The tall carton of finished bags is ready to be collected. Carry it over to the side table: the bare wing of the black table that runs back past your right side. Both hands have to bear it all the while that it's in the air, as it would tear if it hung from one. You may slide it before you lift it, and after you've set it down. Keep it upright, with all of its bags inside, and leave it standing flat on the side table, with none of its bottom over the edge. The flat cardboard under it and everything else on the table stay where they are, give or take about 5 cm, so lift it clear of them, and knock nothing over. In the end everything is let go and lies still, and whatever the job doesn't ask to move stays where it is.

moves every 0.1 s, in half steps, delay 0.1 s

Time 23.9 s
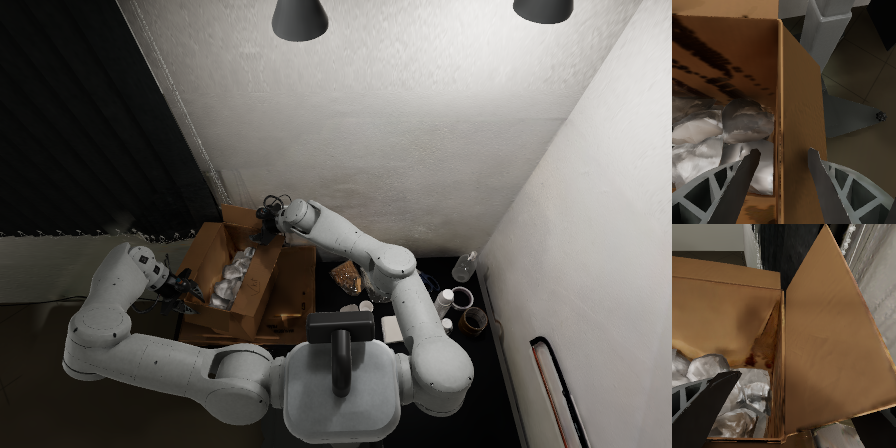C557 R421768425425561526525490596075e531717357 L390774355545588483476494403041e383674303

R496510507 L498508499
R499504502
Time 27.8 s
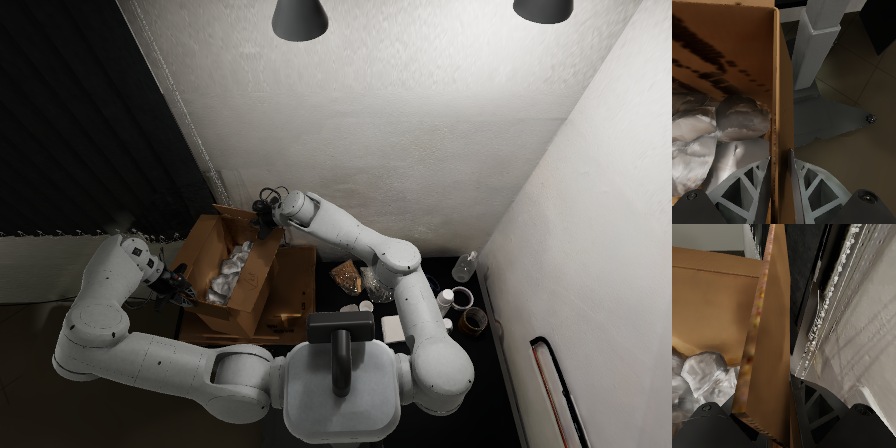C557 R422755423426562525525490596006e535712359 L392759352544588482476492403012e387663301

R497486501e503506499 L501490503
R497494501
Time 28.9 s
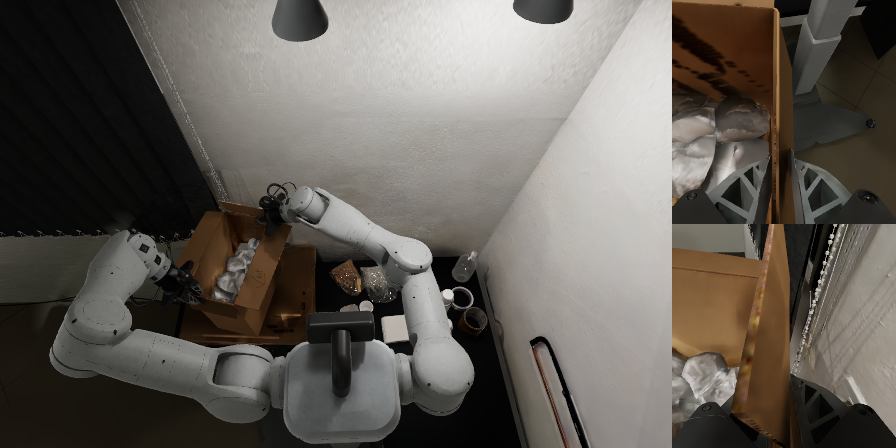C557 R432751425426562525525490596006e545712360 L402756353544588482476492403012e391656301

R592472506502498501500 L594470506502500501500
R599470505 L603470505
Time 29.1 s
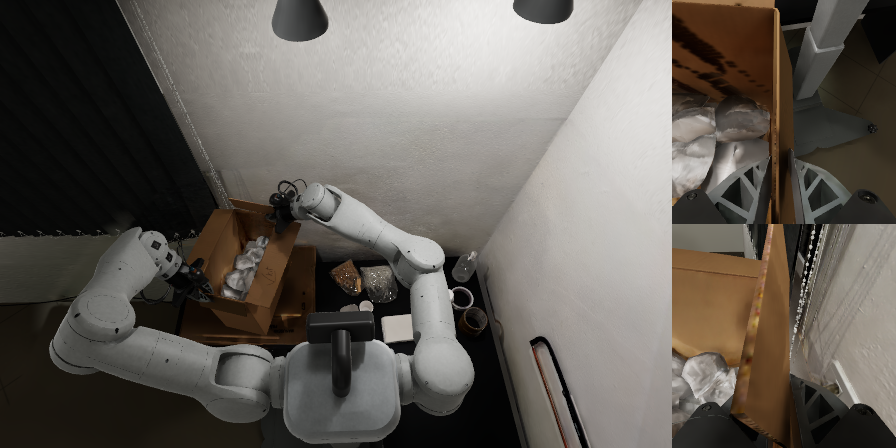C557 R438749425425562525525490596006e551712360 L408754354544588482477492403012e393653301

R610470505e591506484 L612470503
R613472501e589508477 L618472499502500501500
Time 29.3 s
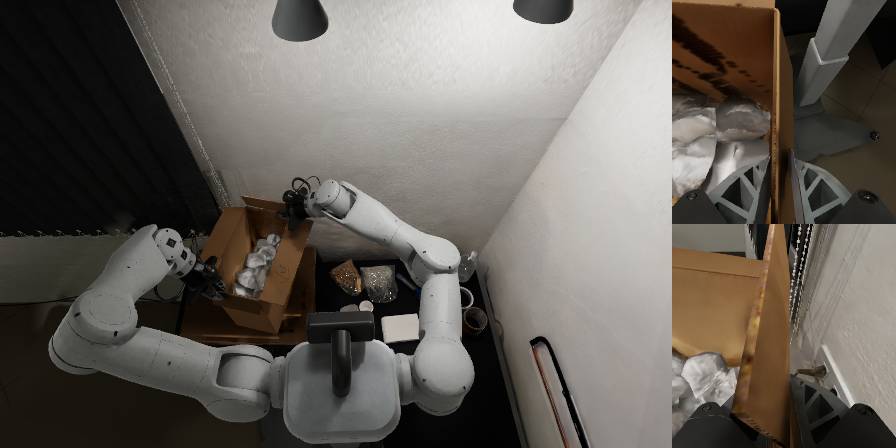C557 R452746426425562525524489597006e562711358 L422751354544588483477493403012e397649300

R616478496 L619476495e515482492
R617480494500498500500 L621478494e509490497
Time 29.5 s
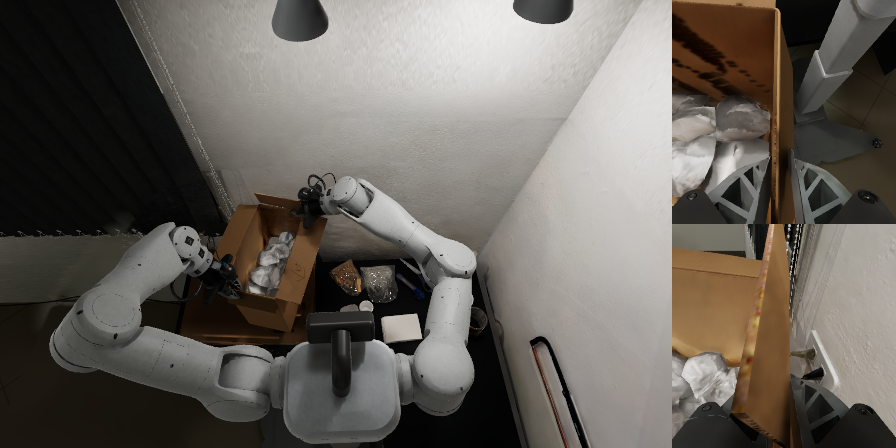C557 R463744425425561525524490597006e572711356 L434748354544588483479492403012e399647299

R618482491 L623482490
R619484489 L622486485
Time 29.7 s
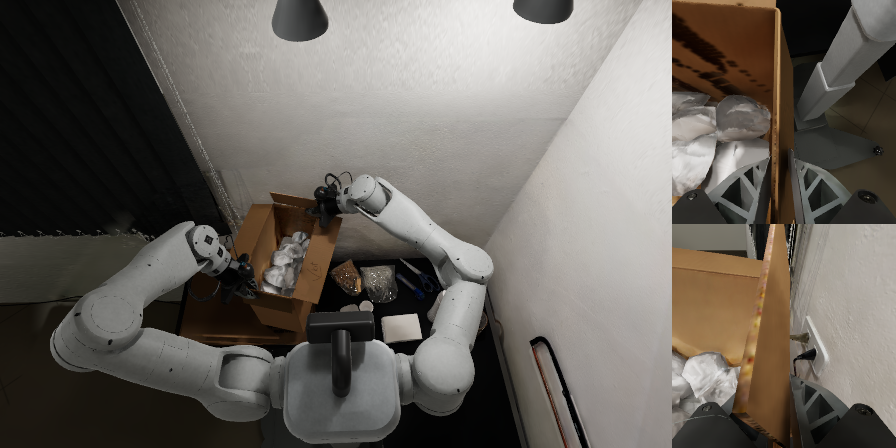C557 R473743425425561524523490597006e578711353 L443747353544588484479493403012e400646300

R617488482e577508448 L619490480
R617490480e572512445 L620492477500502500500e515494526
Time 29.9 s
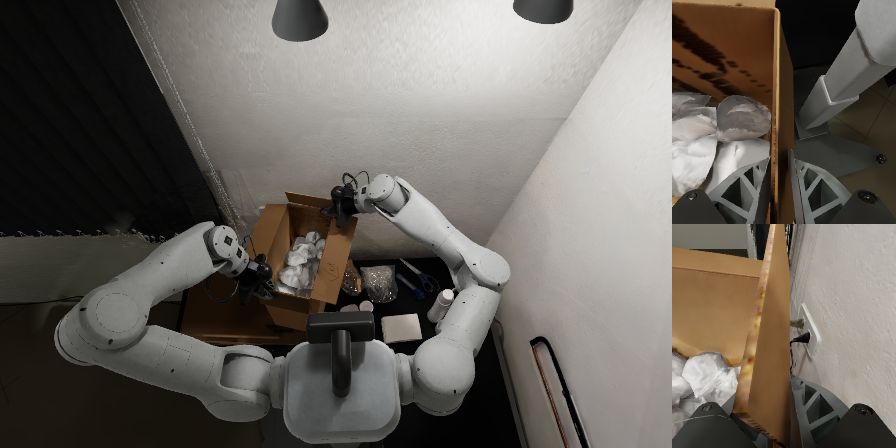C557 R488741423425562524523490597006e589710347 L459745351544588484479493403012e403643302

R615494475 L618496472e513498531
R615496473 L621496468
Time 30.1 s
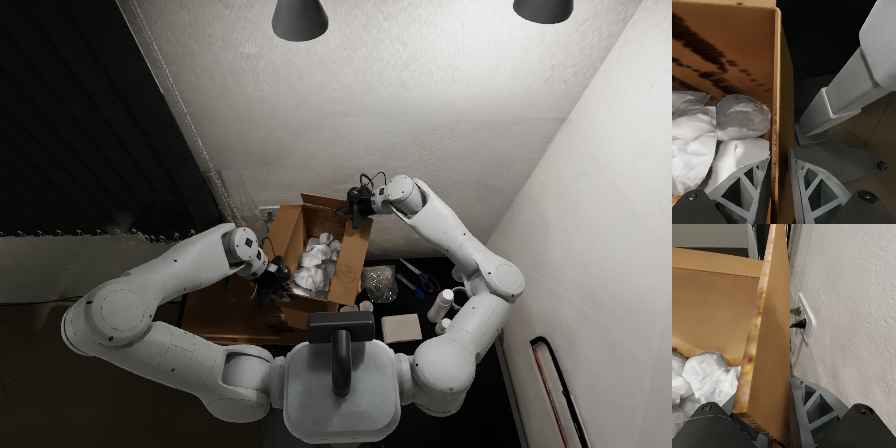C557 R496740421425561524523490597006e594711343 L468745349544589484479493402012e405642304

R614498468 L618498465
R614498464 L615498460
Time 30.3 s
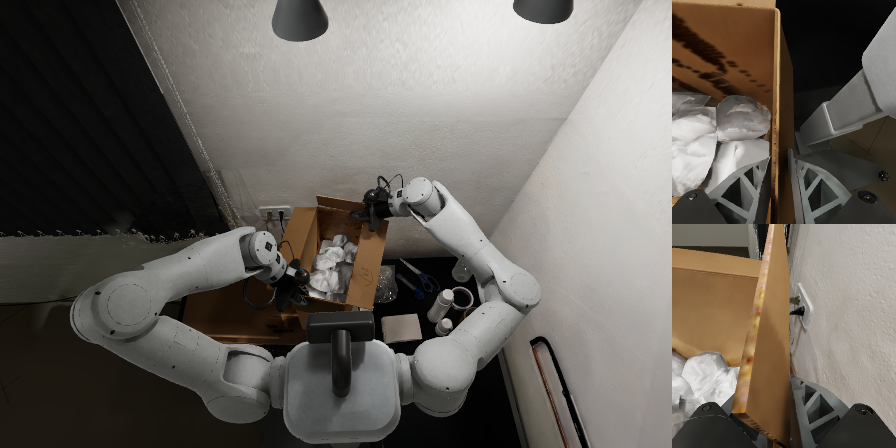C557 R508740418425561524523490597006e601710336 L480745346544588484479493402012e408641308

R613496451500504500500 L603496452500506500500e538492541
R615496439500508500500e559492399 L592496447500512500500e536494538
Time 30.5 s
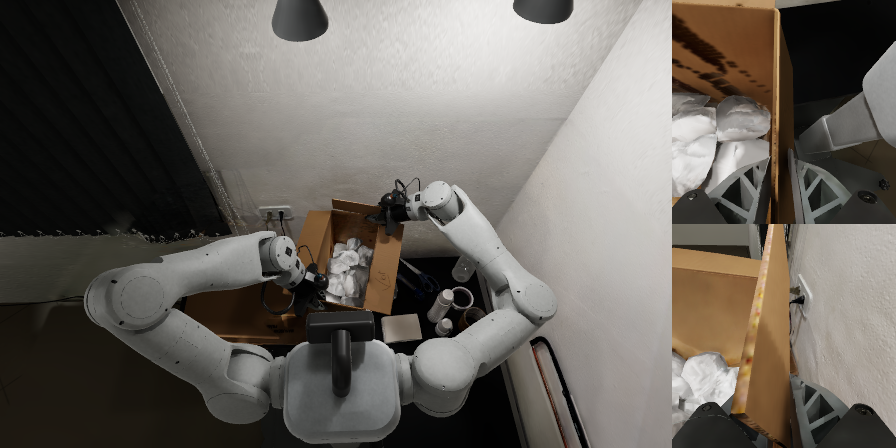C557 R522739413425561525524490597006e609708326 L493744341544588484479493403012e413639313

R614500422501518498500e560478368 L569498440499522497500
R612502409501528498500 L546502439500530500500
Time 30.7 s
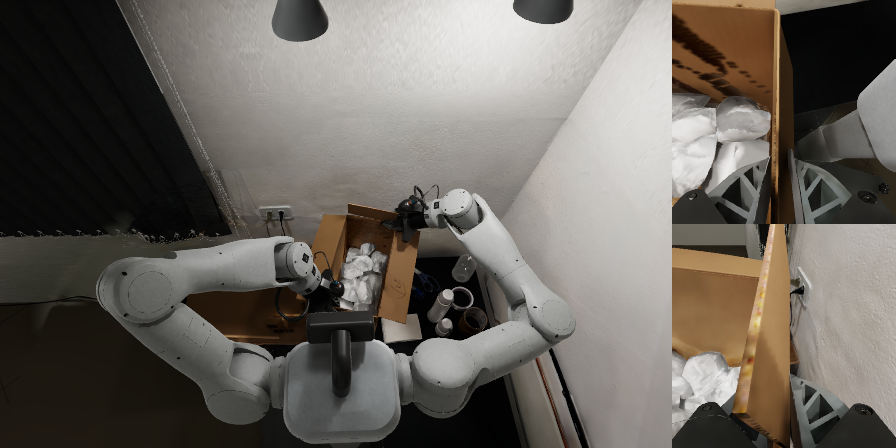C557 R534739405426561529529490595006e615705313 L501744336543588481472493404012e417639316

R609506398501534498500 L529504440500534500500
R607510393499536497500 L522506444500538500500
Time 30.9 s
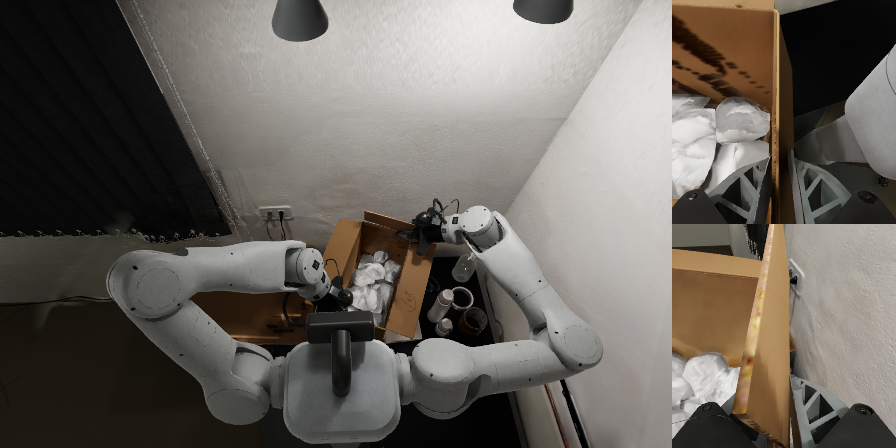C557 R545738395429560538540490591006e618697296 L504744330541588477461494408012e420638318

R604518388497538497500 L518510449497540501500
R604520386499540497500 L518512455497542501500
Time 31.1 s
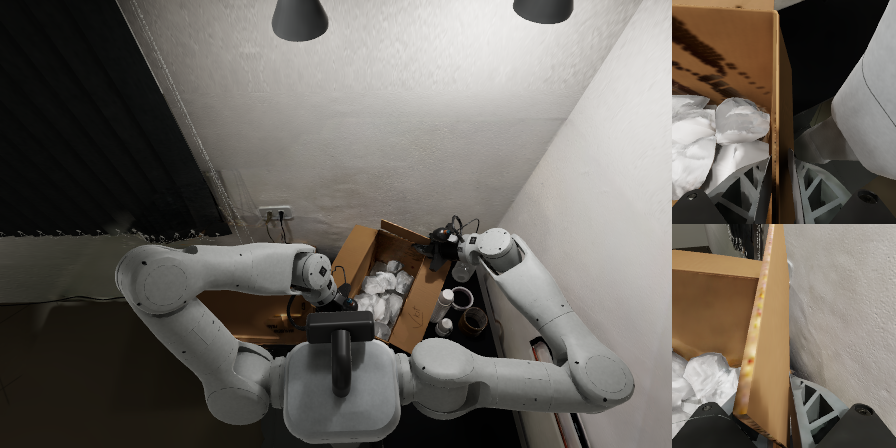C557 R555739384435560547552490585006e617686278 L506745325537588471449494414012e424638320

R601520383499542497500e413382347 L521512460497542501500e539512543
R599518382499542497500e395396365 L522512463499540502500e541514544
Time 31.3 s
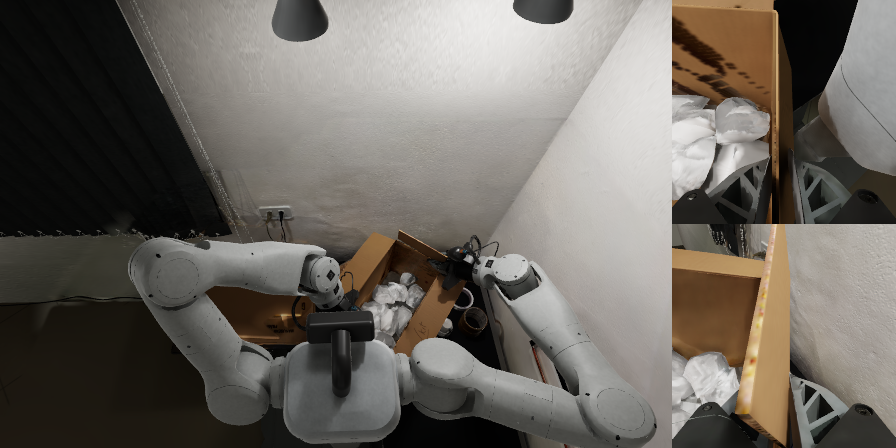C557 R565740373442560556563489577006e609675262 L508746321532588466437493423012e428639324

R596522379496542499500 L527514467498540499500
R594522378496544499500 L530516470498542499500
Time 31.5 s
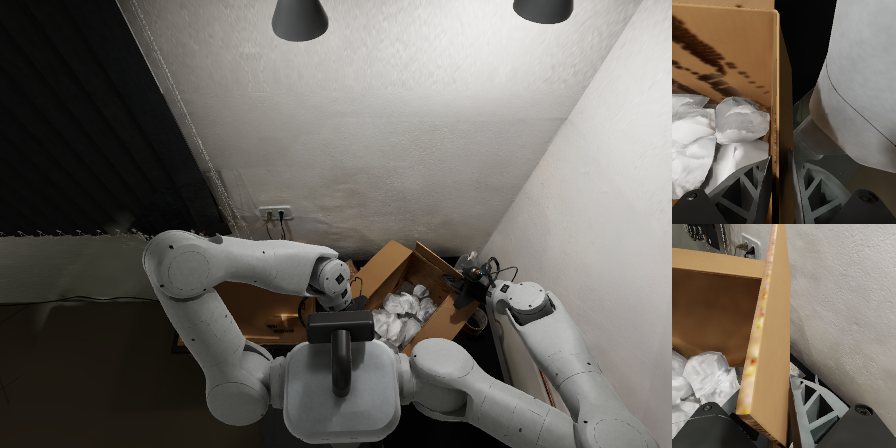C557 R575742361451560563573489567006e598666249 L511747318528588462427494432012e433640328

R590520379498542499500 L534518473497542501500
R585520380498542499500 L537520476499540502500
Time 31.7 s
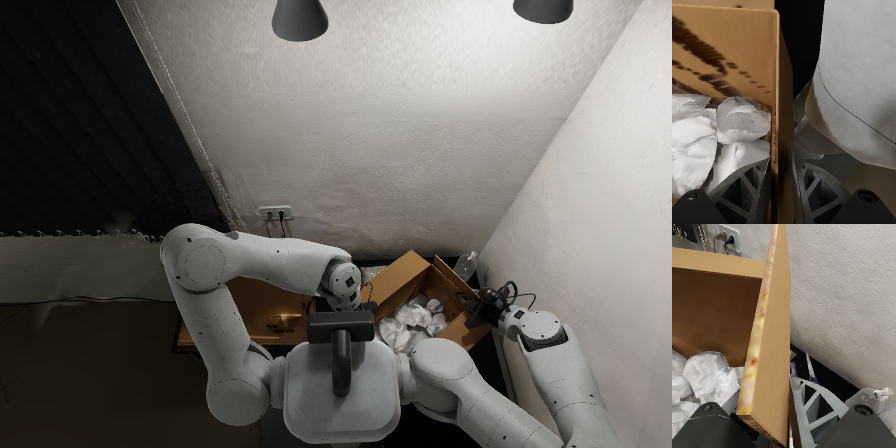C557 R582744351458561568580489559006e589663242 L514749316523588459420494441012e438641331

R582524383498540499500 L542522479499538502500
R579526386500540500500 L546524481499538502500
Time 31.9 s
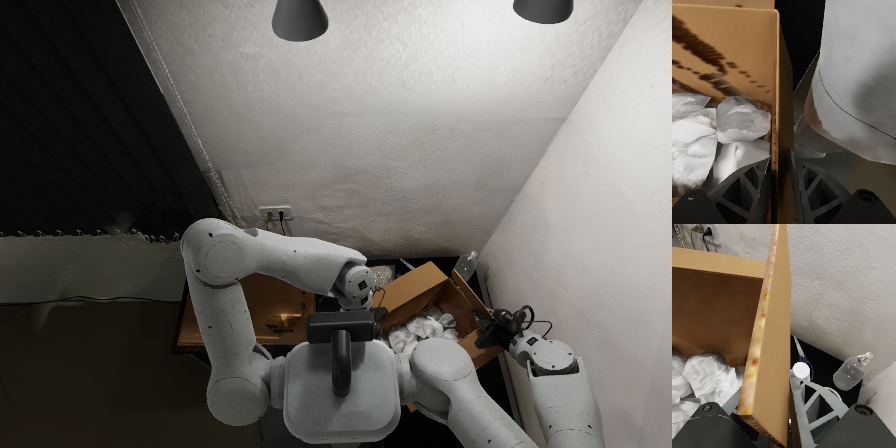C557 R592746337470561573589489545006e575660235 L519751314515588455411493455012e448643335

R578530396499536502500 L551530482500534500500
R576534404499532502500e461504484 L555532484500530500500
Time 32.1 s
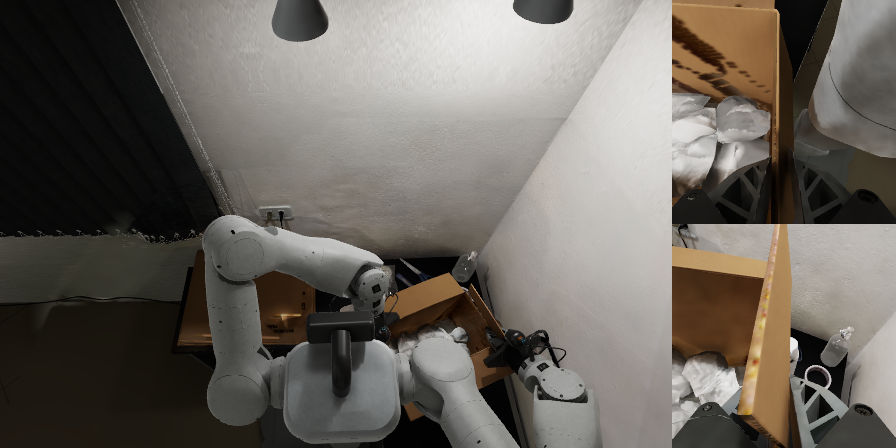C557 R599749326479561577594490533006e568660232 L524754312510588454406493467012e456646337

R570540421500526500500 L555540486497524501500e575550529
R565548432498522499500 L554546487497520501500e570558530
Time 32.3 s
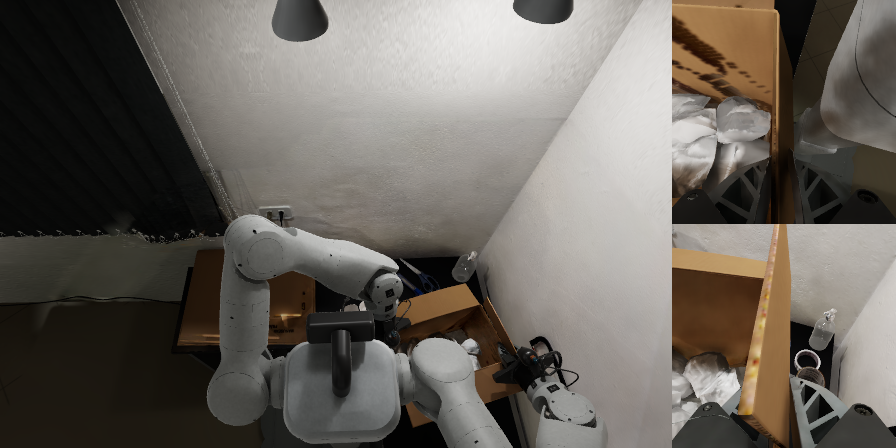C557 R604752320484561578596490527005e567661230 L528756311507588454404493473012e462649339

R554554454498516499500 L545554489498514499500
R547558471500510500500 L538558491500510500500
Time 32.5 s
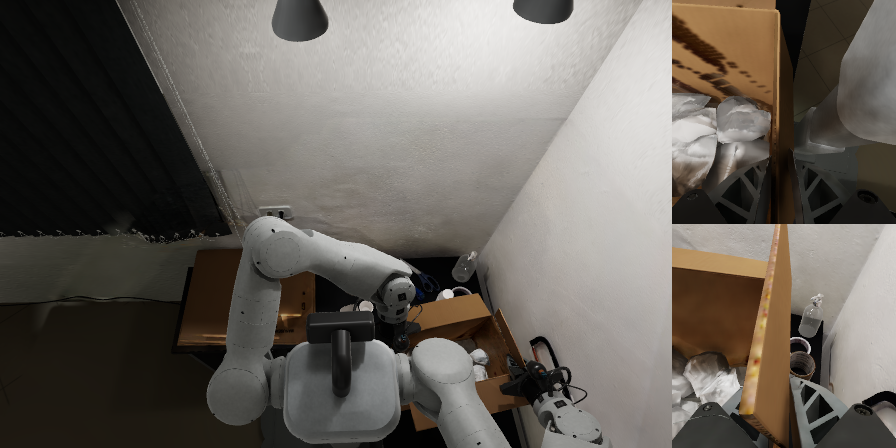C557 R611758313490561578598490520005e568665229 L535763310504588453402493480012e470655342

R532556485500506500500 L525558493
R523554493 L516556497e518562531
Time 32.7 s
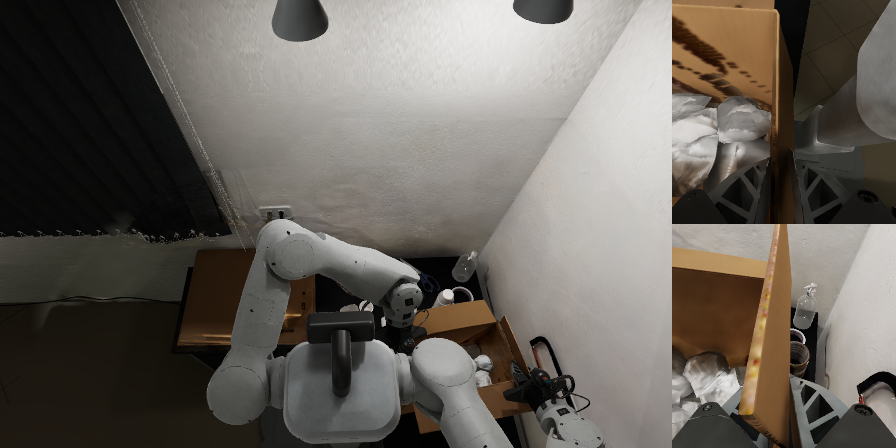C557 R614764312491561579598490518005e572668228 L538768310503588453402494482012e474660344

R514544496 L507546498e499562535
R509536497 L504534493
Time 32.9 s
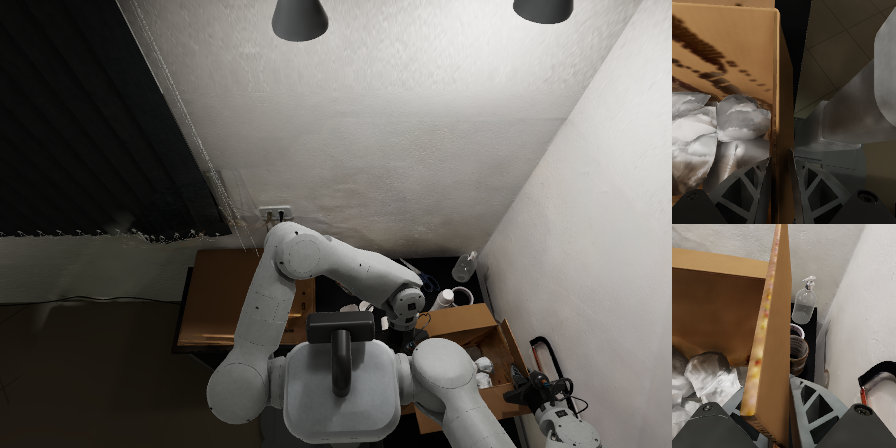C557 R615768312491561578598490518005e574671228 L539773310503589454402493482012e475665346

R507524498 L499522496
R505516497 L498516499
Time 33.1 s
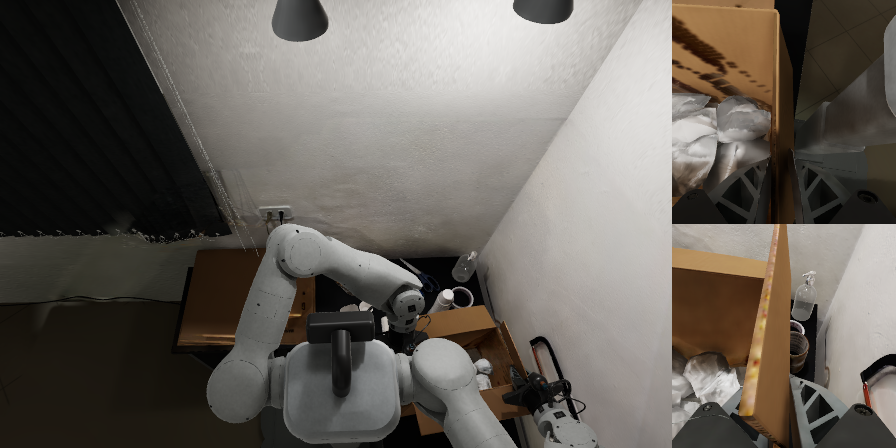C557 R615771312492561578598490518005e575673228 L539776309503588453402493482012e476668347

R505508497 L500508500e491524516
R505504497 Le490522514
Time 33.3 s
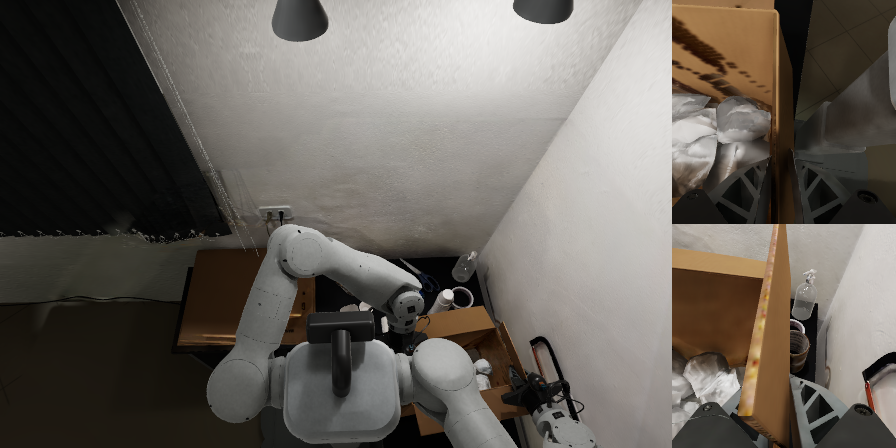C557 R615772312492561579598491518005e576674228 L539777309502589454402493482012e475669348

R505500497
R505500497
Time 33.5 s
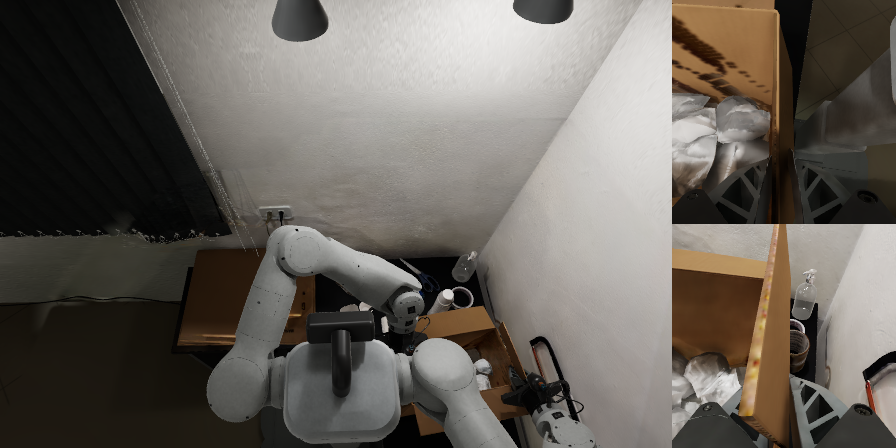C557 R615772311492561579598490518005e576674228 L539777309502588453402493482012e475671349

R504500499
R504500499
R504500499
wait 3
R503504499 L497504501
R503506499 L497508501
R503508499 L496510499
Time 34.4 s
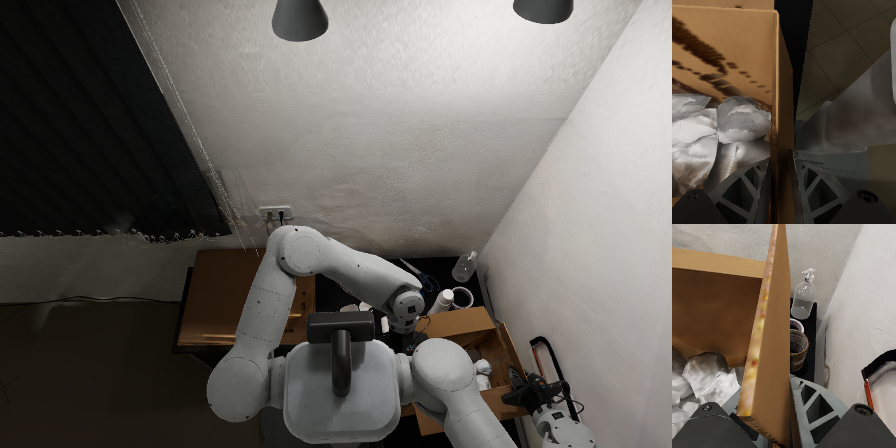C557 R616773311492561579598490517006e576675228 L539777309503588453402494482012e475671349

R502508501 L496510499e493520510
R502508501 L496512501e492522512
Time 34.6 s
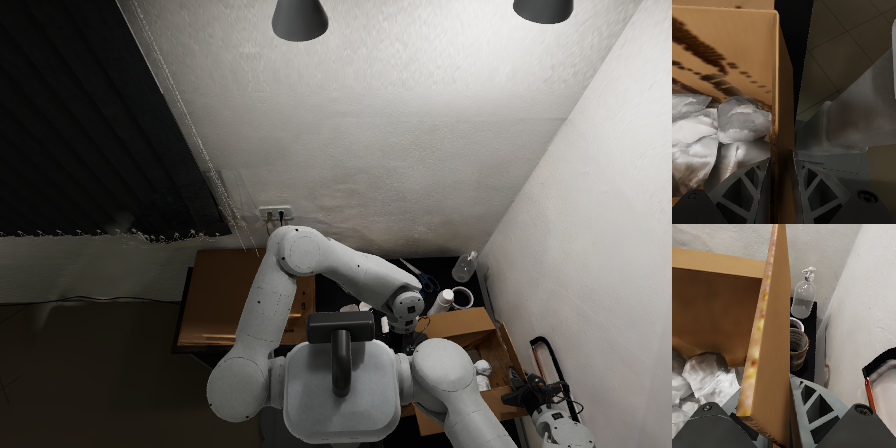C557 R616773311492561579598490517006e576675228 L539778310503588453402494482012e474673350

R502508501 L496510499
R502506501 L496510499
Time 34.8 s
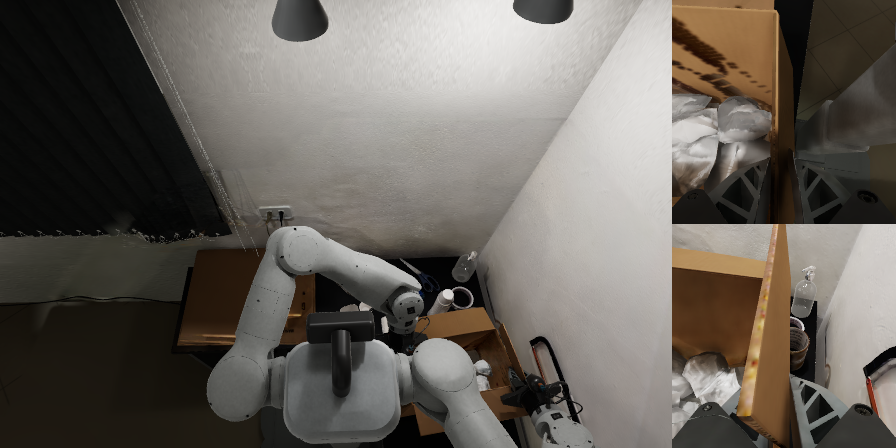C557 R616774311492562578598490517006e577676228 L539778309503588453402494482012e474674351

R500506500 L496510501
R502506501 L496512501
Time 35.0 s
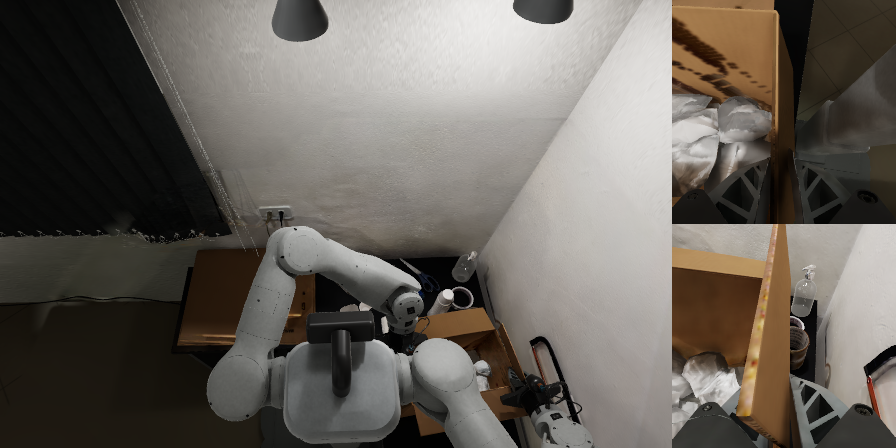C557 R616775311492561579598490517006e577676227 L539779309503588453402494482012e474675351

R502508501 L496512501
R500500500 L500500500
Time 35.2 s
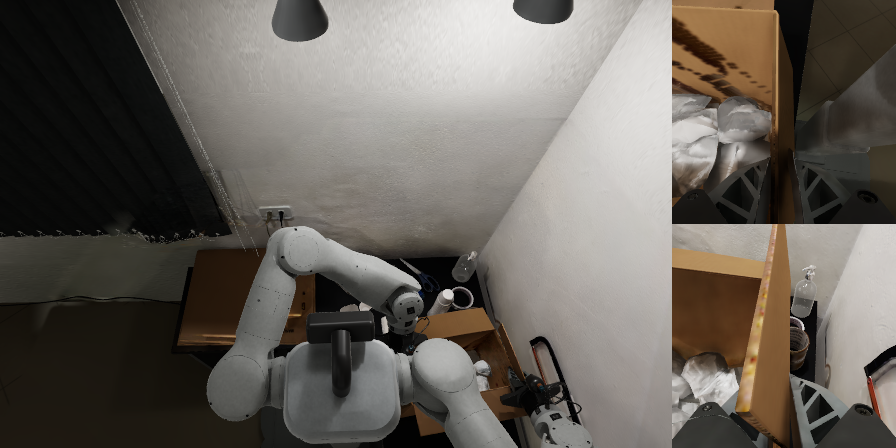C557 R616775311492561579598490518006e577676227 L539779309503588452402494482011e474675351

R500500500 L500500500500500500500
R498500499
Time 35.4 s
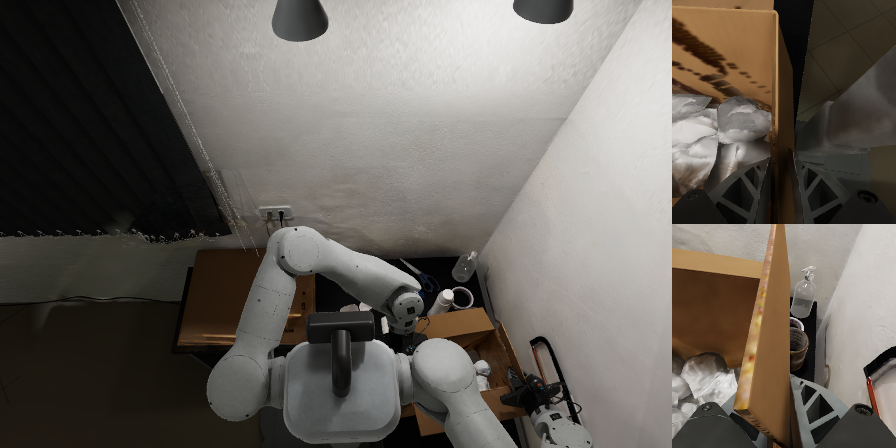C557 R616775311492561579598490517006e577676227 L539779309503588452402494482011e474675351

R498500499
R497498497
R497498497
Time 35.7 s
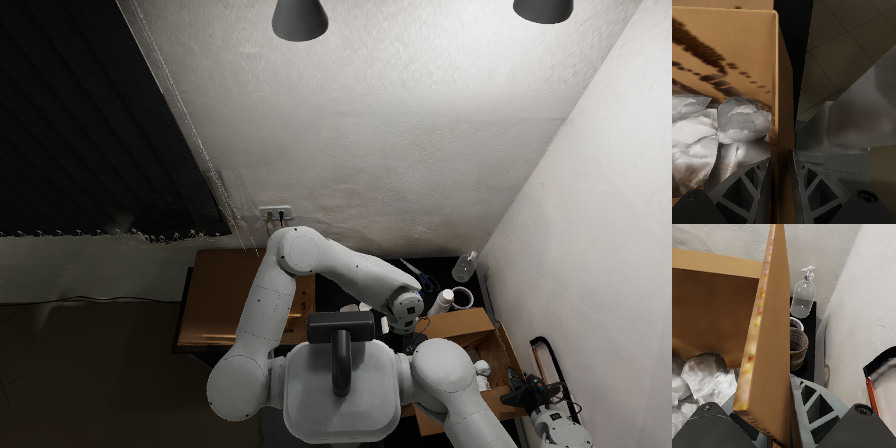C557 R616775311493561579598490517006e577676227 L539779309503588452402494482011e474675351

hold
R496498501
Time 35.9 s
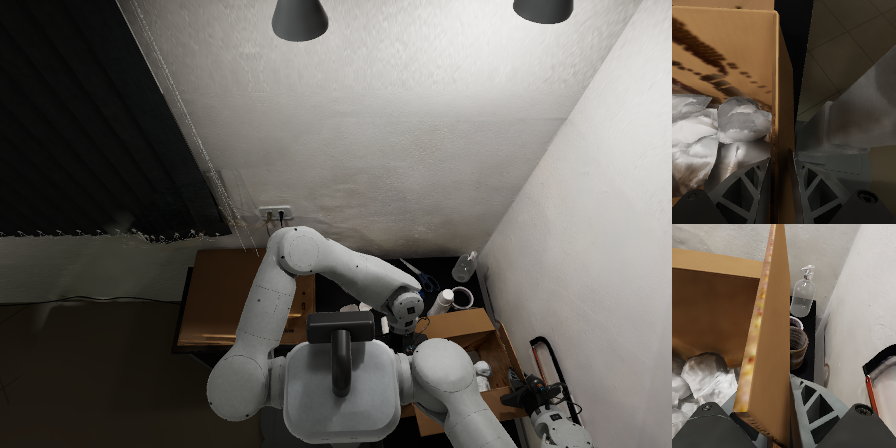C557 R616775311493561579598490517006e576676227 L539779309503588452402494482011e474675351

R496498501
hold
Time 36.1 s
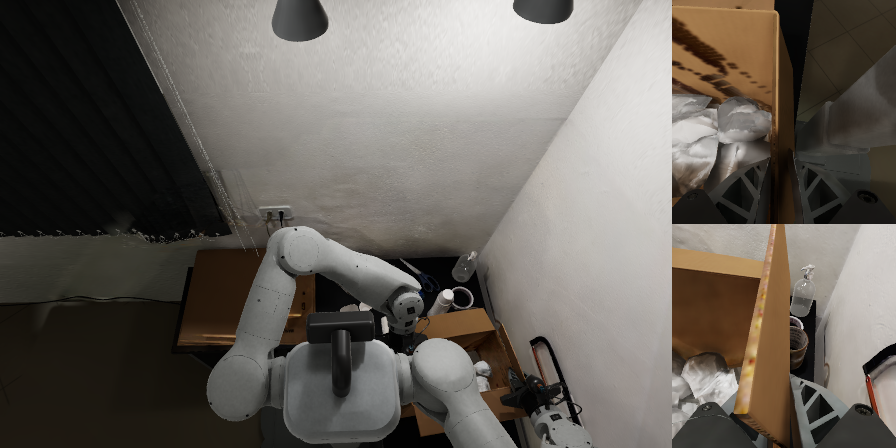C557 R616775311493561579598490517006e576676227 L539779309503588452402494482011e474675351

hold
hold
R497500501502498501540 L499502502500500500540
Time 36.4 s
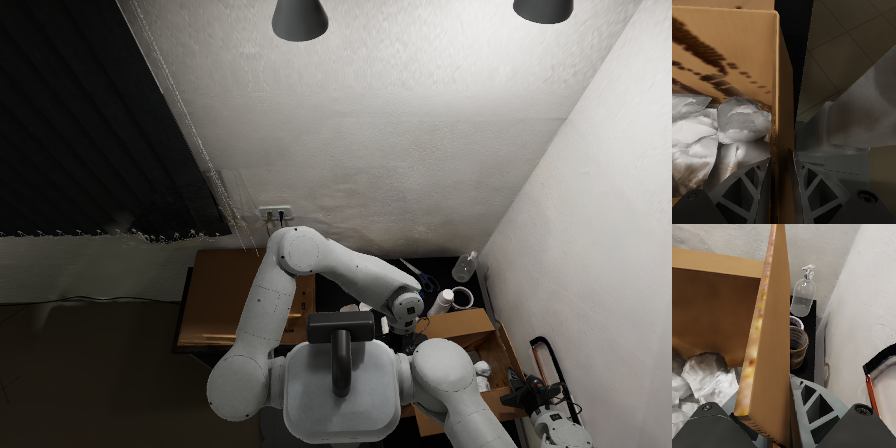C557 R616774311493562578598490517006e576676227 L539779309503588452402494482011e474675351

R497500501502498501540 L499502502500500500540
R498504499500500500532 L502502501500500500534
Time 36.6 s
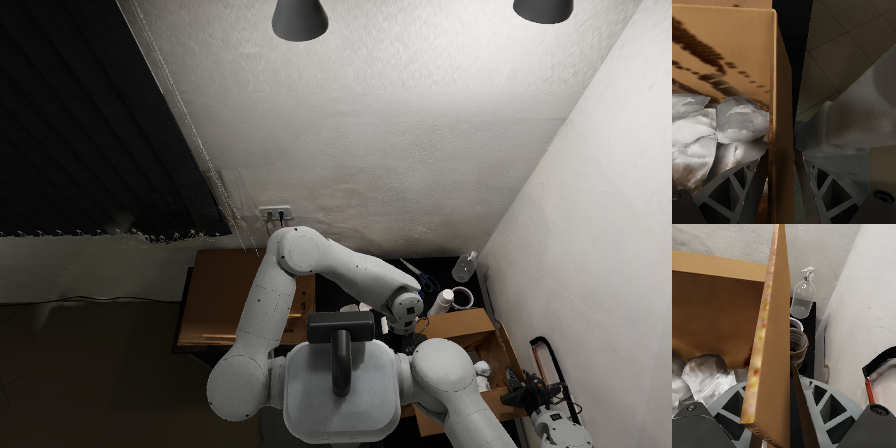C557 R616774311493561579598490517027e576676227 L539779309503588452402493482032e474675351

R498504499500500500512 L502500501500500500515
R497492489 L503488505500500500505
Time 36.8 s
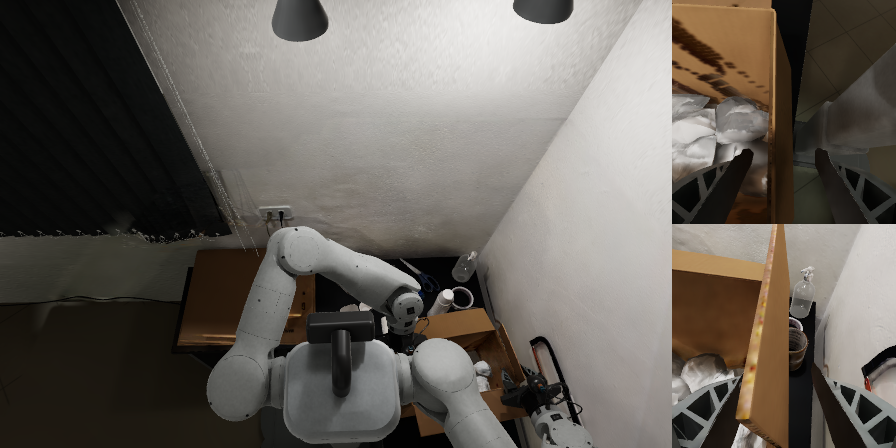C557 R616774311493561579598489517048e576676227 L539779309503588452402493482056e474675351

R497482476 L502474507
R502462453 L505450512
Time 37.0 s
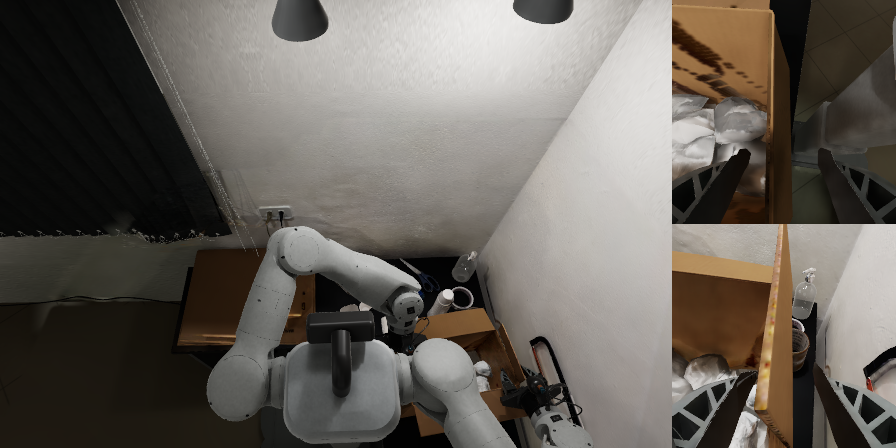C557 R615773309492560579598490517048e574674227 L539778309502588452402493483056e473674351

R505446437 L502434515
R509440425 L503424518e464472501
